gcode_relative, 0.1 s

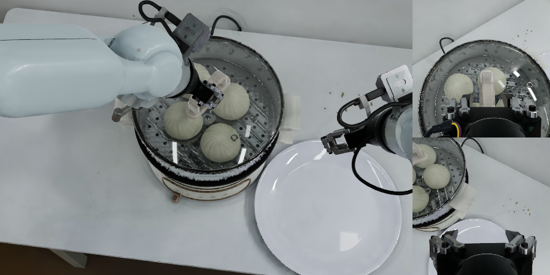R 511 -240 265, 36 21 -91, 50 -86 0, 89. L 566 12 264, 35 -24 -91, -57 -82 0, 55. Camera 112 -37 1138, 38 4 -92, 11 -99 0

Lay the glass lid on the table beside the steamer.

T1 G91 G1 X0.0 Y0.0 Z0.0 A0.0 B0.0 C0.0 S89.8
T2 G91 G1 X0.0 Y0.0 Z0.0 A0.0 B0.0 C0.0 S15.7
